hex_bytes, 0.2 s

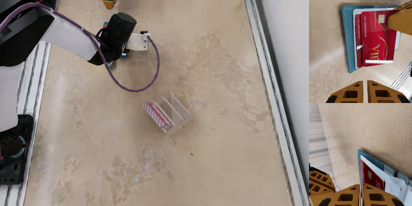R -101 715 629, 7 52 85, -8 85 -51, 0. L -152 691 717, -8 75 -66, -8 -67 -74, 0. Camera 753, 1 90 44, 100 -1 0

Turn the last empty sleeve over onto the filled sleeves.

7FA7FD7F4800800800FFF800800800800800800FFF
